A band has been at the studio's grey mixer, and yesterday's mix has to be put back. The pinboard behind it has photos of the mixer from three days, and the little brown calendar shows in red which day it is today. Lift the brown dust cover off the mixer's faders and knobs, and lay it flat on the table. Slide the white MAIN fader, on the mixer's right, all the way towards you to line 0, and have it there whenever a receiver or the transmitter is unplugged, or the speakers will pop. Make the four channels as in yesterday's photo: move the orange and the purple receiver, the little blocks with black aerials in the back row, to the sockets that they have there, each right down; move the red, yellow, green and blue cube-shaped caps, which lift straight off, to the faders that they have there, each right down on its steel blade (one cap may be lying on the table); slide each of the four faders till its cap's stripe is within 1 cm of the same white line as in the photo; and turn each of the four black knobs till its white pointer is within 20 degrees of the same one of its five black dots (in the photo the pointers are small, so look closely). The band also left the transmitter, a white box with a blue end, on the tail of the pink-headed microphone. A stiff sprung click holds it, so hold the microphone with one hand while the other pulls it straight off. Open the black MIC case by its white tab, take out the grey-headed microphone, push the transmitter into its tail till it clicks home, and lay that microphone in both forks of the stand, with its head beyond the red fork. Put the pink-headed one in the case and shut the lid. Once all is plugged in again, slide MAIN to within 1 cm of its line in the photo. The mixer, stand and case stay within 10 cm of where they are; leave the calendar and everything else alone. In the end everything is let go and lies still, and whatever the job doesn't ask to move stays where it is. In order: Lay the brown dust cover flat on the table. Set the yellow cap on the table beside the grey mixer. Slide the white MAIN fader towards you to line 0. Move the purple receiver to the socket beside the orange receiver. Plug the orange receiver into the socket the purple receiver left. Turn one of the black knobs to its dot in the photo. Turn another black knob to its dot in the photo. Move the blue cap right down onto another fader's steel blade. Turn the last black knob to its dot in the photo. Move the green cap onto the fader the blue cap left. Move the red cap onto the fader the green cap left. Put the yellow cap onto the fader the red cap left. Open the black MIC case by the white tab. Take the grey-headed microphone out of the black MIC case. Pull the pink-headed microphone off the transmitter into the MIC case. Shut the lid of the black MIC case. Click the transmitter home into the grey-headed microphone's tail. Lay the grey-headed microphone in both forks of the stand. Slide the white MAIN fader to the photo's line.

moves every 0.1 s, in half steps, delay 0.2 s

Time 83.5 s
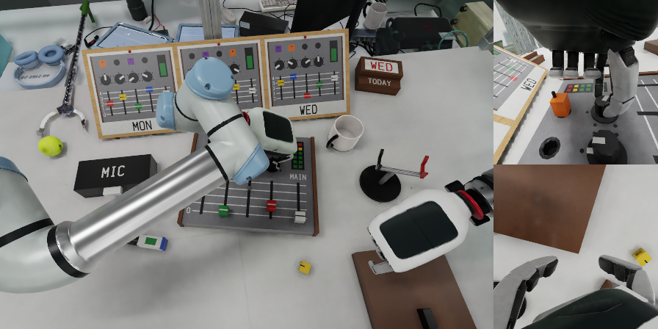C563 R575658270500600500407500463047 L516679342500600500596500529028

L498500503500508500490
hold
L498500503500498500529
L498500503500500500529
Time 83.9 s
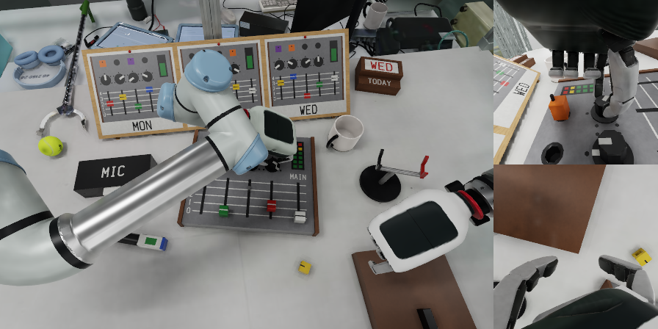C563 R575658270500600500407500463047 L516679342500600500598500521028

L499500502500500500518
L499500502500500500506
L500498504
hold
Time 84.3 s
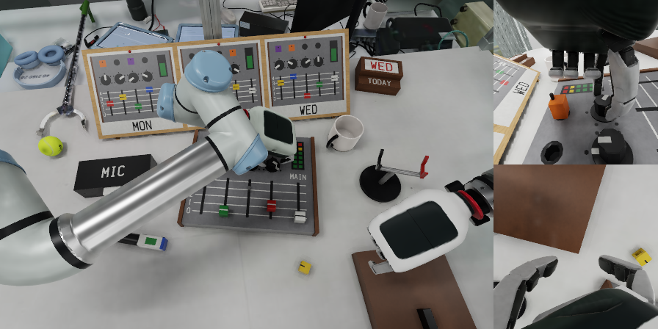C563 R575658270500600500407500463047 L516680342500600499598500521046

hold
L500486500
L500476500
L501474498
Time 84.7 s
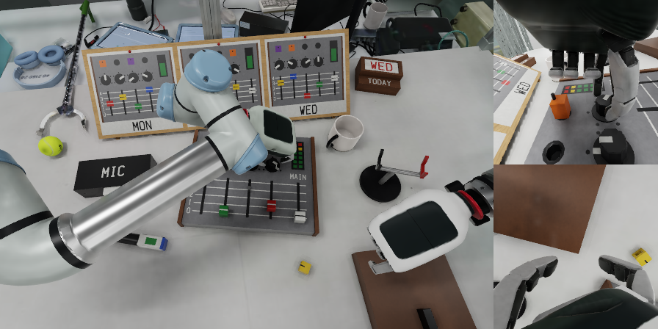C563 R575658270500600500407500463047 L516679343500600500598500521046

L502472501
L503470499
L502472501
L503474499
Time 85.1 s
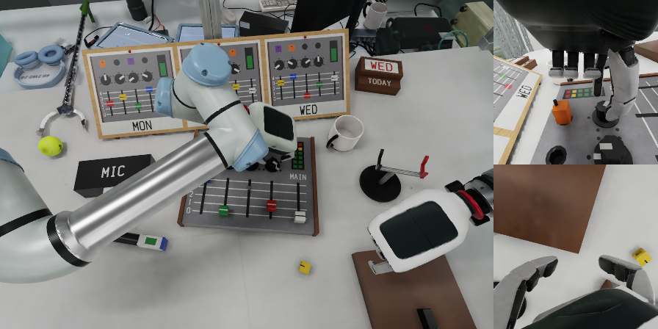C563 R575658270500600500407500463047 L516675343500600500598500521046

L500470500
L503472499
L500484500
L503496499
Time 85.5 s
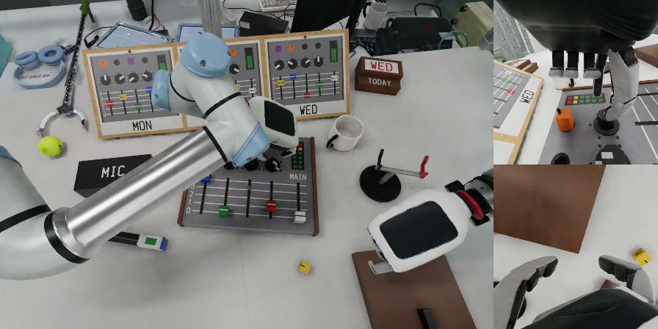C563 R575658270500600500407500463047 L516670343500600500598500521046

hold
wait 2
L501500498499492502500
L498500499493472505500
L494502499489448507500
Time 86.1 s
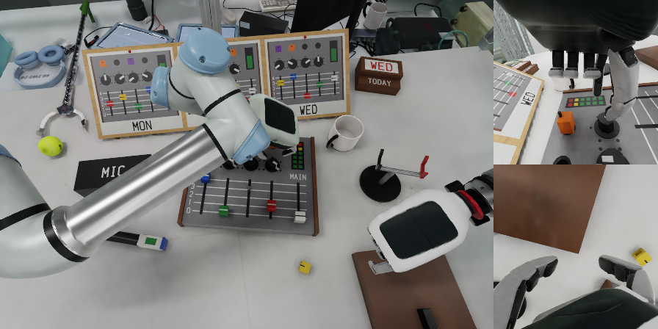C563 R575658270500600500407500463047 L516669343500600500598500522046

L483504497485434510500
L474502497490436510500
L472504496492454509500
L489500496498478503500
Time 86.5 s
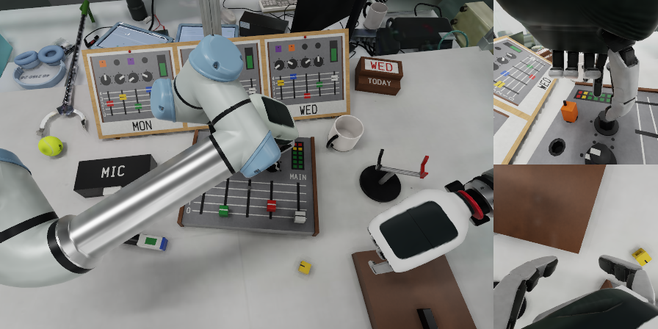C563 R575658270500600500407500463047 L514669343496600492586507550046

L496504495
L505500496
L500506496
L502504497
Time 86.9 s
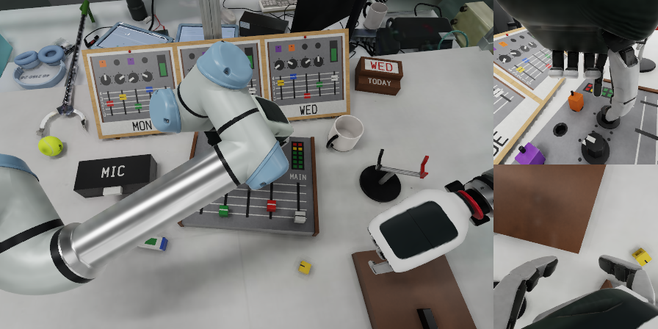C563 R575658270500600500407500463047 L511668343495599490578510562046

L502504497
L499504497
hold
L500504500499498502500
L503508502499490502500
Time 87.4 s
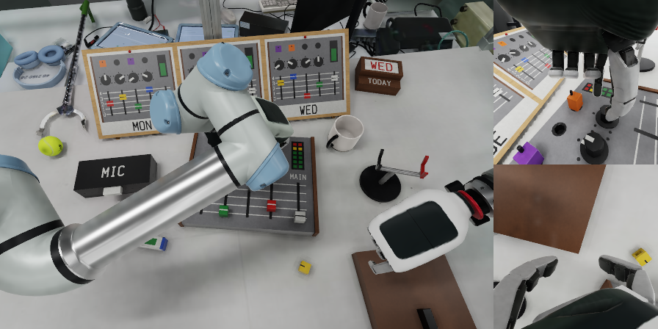C563 R575658270500600500407500463047 L511669343495599490578510562046

L504514505498480503500
L505520507499468506500
L502524508499460509500
L497524505502454513500
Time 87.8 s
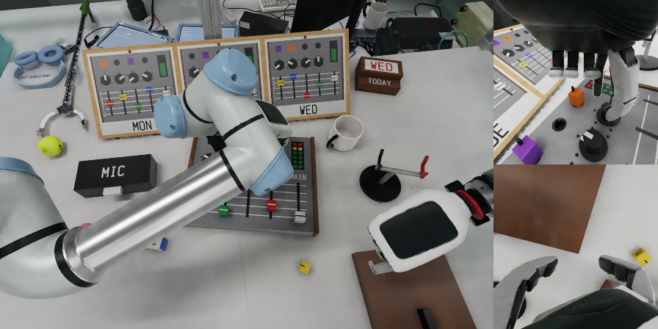C563 R575658270500600500407500463047 L511671343494599489572512568046

L488522505504450514500
L483516502507448516500
L477506500512450516500
L471494497515452518500
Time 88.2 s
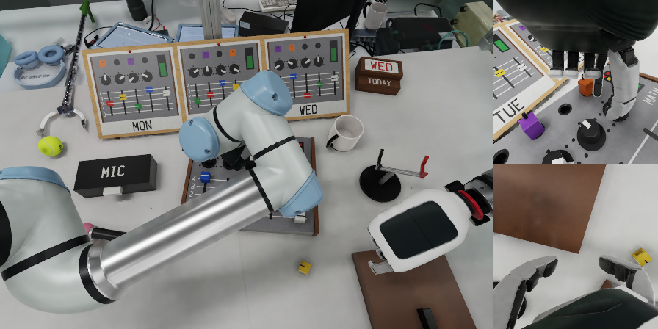C563 R575658270500600500407500463047 L510676344490599488548516586046

L468484495518458517500
L469476494520462517500
L475468492520470517500
L479466492518476513500
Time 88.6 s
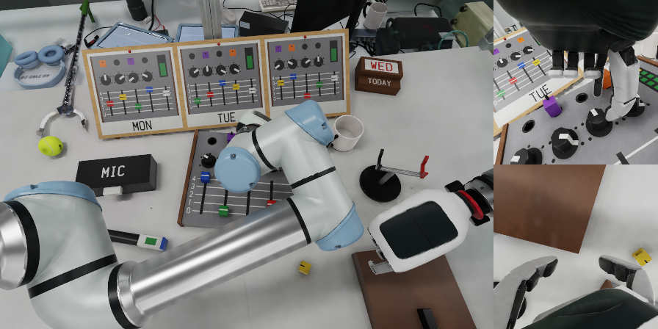C563 R575658270500600500407500463047 L504675344482598493520511597046

L485468494515482511500
L490478497509490505500
L498488499505496503500
L502496501
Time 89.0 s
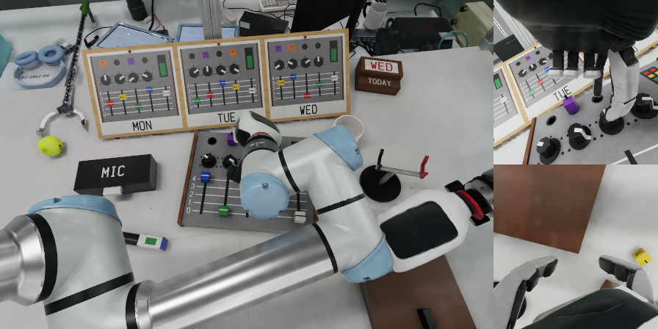C563 R575658270500600500407500463047 L500670342474597500505501600046

hold
hold
hold
L497510501
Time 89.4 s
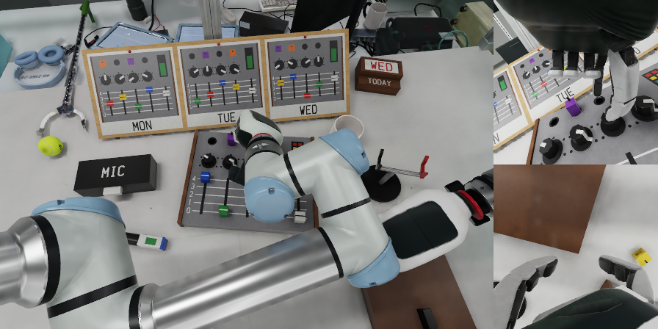C563 R575658270500600500407500463047 L500669342474597501504500600046

L497518501
L497524501
L500522500
L500516500
L500514500
L498514499
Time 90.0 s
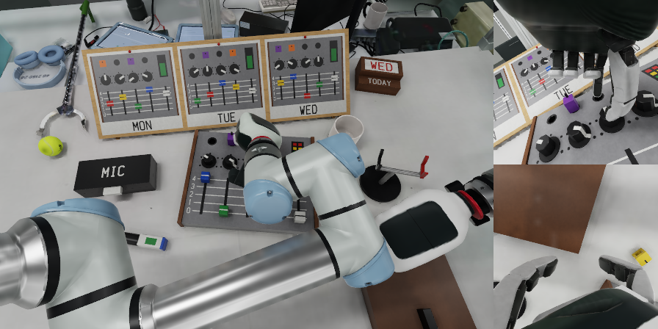C563 R575658270500600500407500463047 L500672343474597501504500600046

L498516499
L498516499
L500514500
L500512500
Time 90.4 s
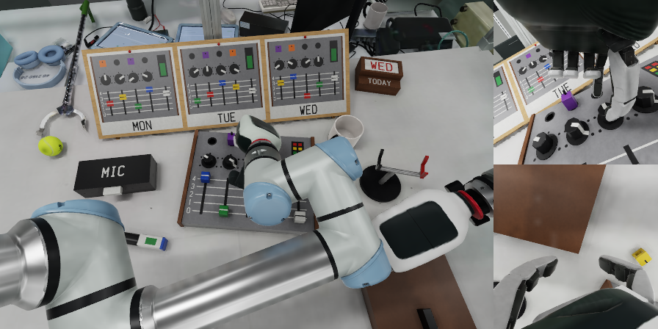C563 R575658270500600500407500463047 L500675342474597501504500600046

L500510500
L500508500
L500508500
L498508499
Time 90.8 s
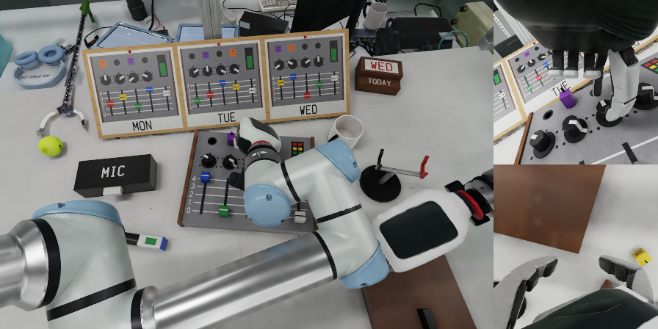C563 R575658270500600500407500463047 L500676343474597501504500600047

L498508499
L500508500
L500506500
L500506500
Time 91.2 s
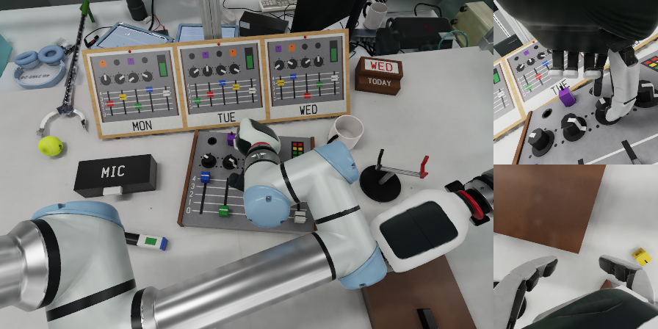C563 R575658270500600500407500463047 L500678342474597501504500600047

L502504501
L502506501
L500504500
hold
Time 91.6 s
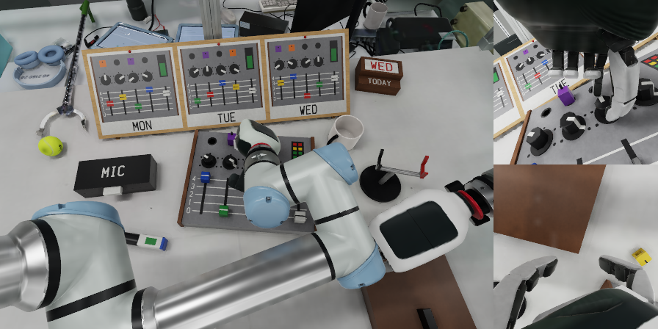C563 R575658270500600500407500463047 L500679343474596501504500600047

hold
L501500498500500500491
L501500498500500500491
L500500500500500500483
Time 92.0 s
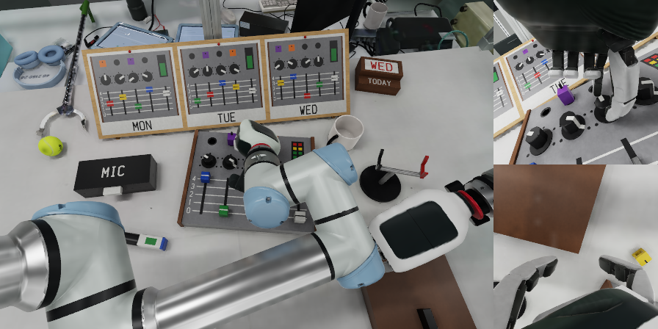C563 R575658270500600500407500463047 L500679343474596501504500600047

L500500500500500500483
L500500500500500500483
L500500500500500500483
L500500500500500500484
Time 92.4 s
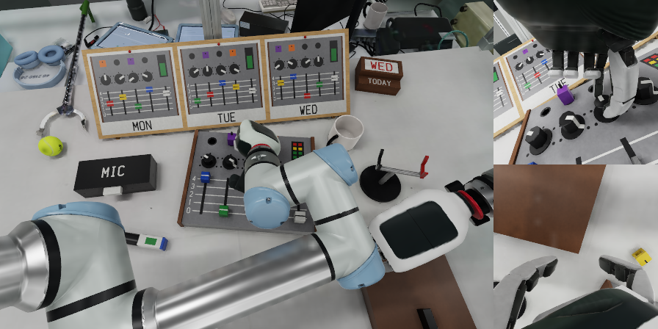C563 R575658270500600500407500463047 L500679342474596501504500600029

L500500500500500500491
L500500500500500500491
L500498500500512500491
L499496502500524500490
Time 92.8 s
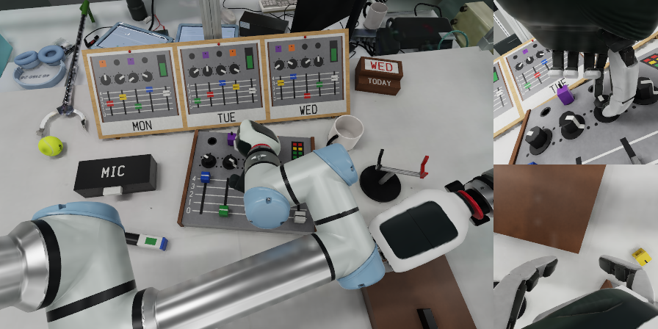C563 R575658270500600500407500463047 L500679342474596501504500600029

L499498502498534499490
L499498502500534500490
L499498502500534500490
L498498503500532500490
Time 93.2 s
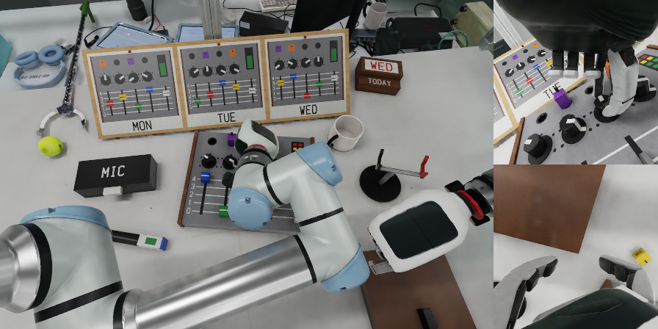C563 R575658270500600500407500463047 L500679342474597505518500598029

L498498503500534500490
L498498503500534500490
L498498503500534500490
L499500502500532500490
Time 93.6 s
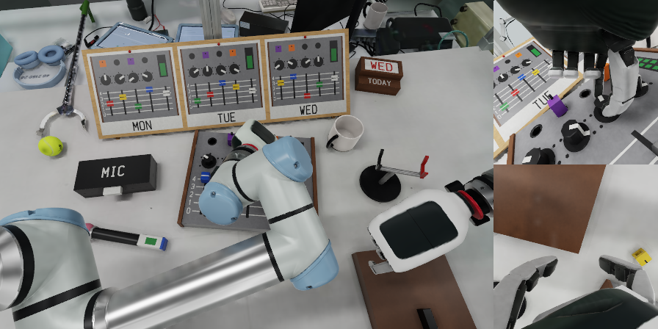C563 R575658270500600500407500463047 L500679342476597510539500592029

L498500503500534500490
L498500503500534500490
L498500503500534500490
L498500503500534500490
